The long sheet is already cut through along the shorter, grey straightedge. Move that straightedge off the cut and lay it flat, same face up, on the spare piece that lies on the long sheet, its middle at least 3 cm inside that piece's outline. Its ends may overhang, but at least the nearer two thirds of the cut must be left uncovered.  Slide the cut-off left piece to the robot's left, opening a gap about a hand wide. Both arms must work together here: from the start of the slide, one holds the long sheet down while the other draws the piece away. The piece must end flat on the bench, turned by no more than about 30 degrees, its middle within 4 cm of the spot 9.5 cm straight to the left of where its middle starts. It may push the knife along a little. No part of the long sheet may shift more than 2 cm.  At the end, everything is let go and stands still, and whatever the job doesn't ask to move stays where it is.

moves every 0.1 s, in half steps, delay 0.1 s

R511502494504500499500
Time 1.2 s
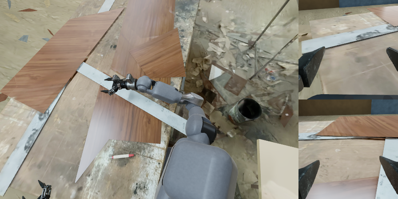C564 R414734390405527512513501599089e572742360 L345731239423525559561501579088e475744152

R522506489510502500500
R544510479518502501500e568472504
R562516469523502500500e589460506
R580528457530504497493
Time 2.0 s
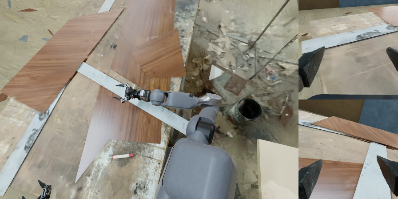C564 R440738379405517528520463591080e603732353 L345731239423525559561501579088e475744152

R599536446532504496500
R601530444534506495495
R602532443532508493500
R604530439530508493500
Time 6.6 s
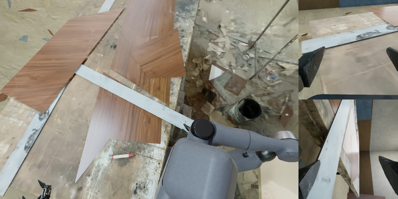C564 R552759328443513581493401511087e641674278 L345731239423525559561501579088e475744152

hold
R490512493504500502500
R478522484506496505500
R473546480510496510469
R480556483513496510469
R482542489510498507476
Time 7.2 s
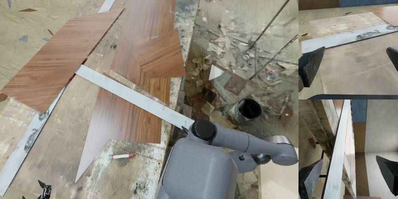C564 R548766325440504580498400503063e641683275 L345731239423525559561501579088e475744152

R502526503505504504472
R517514512505510504478
R518512514504510502484
R509508508501504502495e498516501
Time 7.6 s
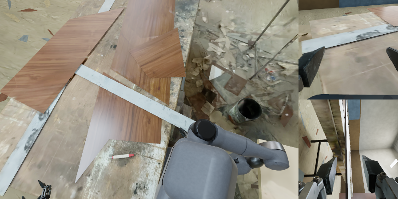C564 R550771327445500583499400500036e639692272 L345731239423525559561501579088e475744152

R508502507501504502491e502508506
R509500506501504502492
R509500506500506500494
R510500507
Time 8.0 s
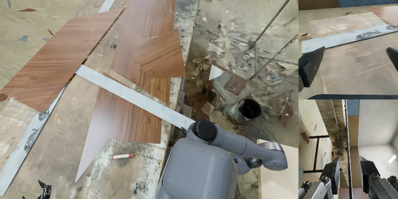C564 R552771328447500585500400500029e639693271 L345731239423525559561501579088e475744152

R510498507500506500500
R512498509
R506496505501504502500
R501496502501502502472
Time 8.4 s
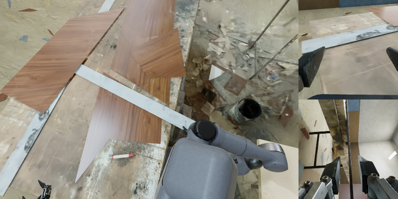C564 R555771330450500587500400500028e639693270 L345731239423525559561501579088e475744152

R497498500500500500472
R497500500500500500481
hold
hold
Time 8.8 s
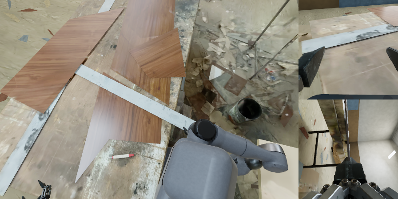C564 R555771330451500587500400500003e639691270 L345731239423525559561501579088e475744152

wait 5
R503492500
R508484501
R520468503498498497497
R528456504
R545458524499496496498
R557466542499496496498
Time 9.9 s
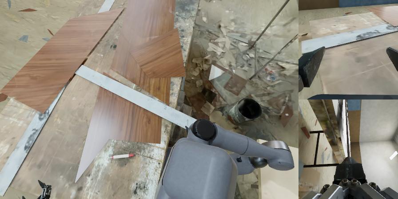C564 R559766331450502586499400502003e640684273 L345731239423525559561501579088e475744152

R567478562502494496498
R570488573503494498497
R567494580503492498498
R564494582503492498498
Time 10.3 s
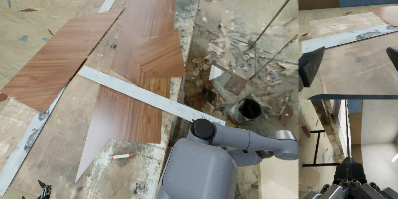C564 R571763343447504585498400503003e642675282 L345731239423525559561501579088e475744152

R558494587503492498498
R553494590503492498498
R547494592503492498498e501492514
R542494596503492498498e500500500
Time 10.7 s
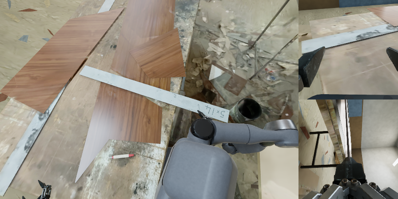C564 R582763360442504581498400503003e643671293 L345731239423525559561501579088e475744152

R540490600506494498497
R537490602506494498497
R531492602504494499497e503520520
R528492604504494499497e503528510
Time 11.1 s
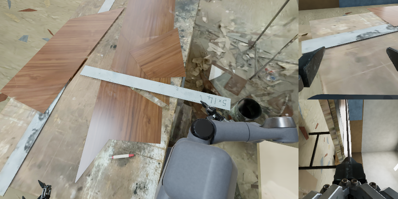C564 R590764381437505578497400503003e643673298 L345731239423525559561501579088e475744152

R529488606506494498497
R528488607504494499497
R522490606504494499497e500534543
R520492607504492499497e497540540
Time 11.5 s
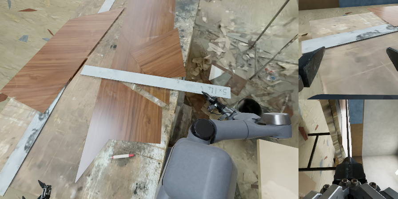C564 R595764401434505575496400503003e643679305 L345731239423525559561501579088e475744152

R520490610506494501497
R518490611506494501497
R514492609504494499497
R513492610504494499497
